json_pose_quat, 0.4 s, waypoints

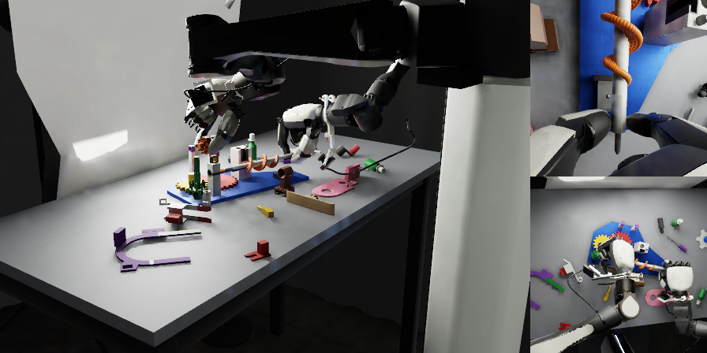R 423 -107 61, 33 19 -92, 94 -14 31, 13, tips -14 -90 78, -13 -52 83, -23 -74 14, -41 -74 7, -58 -73 -5. L 469 139 130, 7 28 -96, 99 -17 2, 36, tips 12 -102 79, 13 -41 79, 18 -72 14, 35 -73 4, 53 -71 -3. Camera -527 1046 492, 64 -71 -31, -74 -67 0
{"right": {"position": [0.423, -0.107, 0.061], "rotation": [0.040, 0.729, 0.656, 0.190], "gripper": 0.013, "thumb": [-0.014, -0.090, 0.078], "index": [-0.013, -0.052, 0.083], "middle": [-0.023, -0.074, 0.014], "ring": [-0.041, -0.074, 0.007], "little": [-0.058, -0.073, -0.005]}, "left": {"position": [0.469, 0.139, 0.130], "rotation": [0.085, -0.756, -0.639, -0.118], "gripper": 0.036, "thumb": [0.012, -0.102, 0.079], "index": [0.013, -0.041, 0.079], "middle": [0.018, -0.072, 0.014], "ring": [0.035, -0.073, 0.004], "little": [0.053, -0.071, -0.003]}}

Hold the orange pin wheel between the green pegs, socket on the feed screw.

{"right": {"position": [0.425, -0.093, 0.061], "rotation": [0.037, 0.728, 0.656, 0.194], "gripper": 0.000, "thumb": [-0.014, -0.091, 0.078], "index": [-0.013, -0.051, 0.083]}, "left": {"gripper": 0.000, "thumb": [0.012, -0.103, 0.079]}}
